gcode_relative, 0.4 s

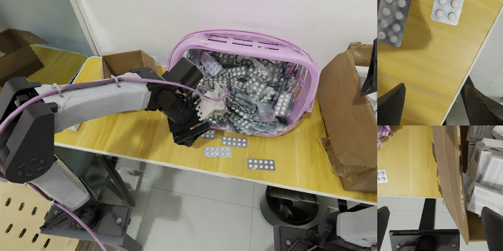R 276 -359 313, 47 -2 -88, -3 -100 1, 87. L 243 64 102, 13 -46 -88, -95 -32 4, 57. Camera -121 17 716, 54 7 -84, 12 -99 0

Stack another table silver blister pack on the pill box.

T2 G91 G1 X-1.9 Y-43.3 Z-5.1 A-0.3 B-0.6 C-7.5 S56.3
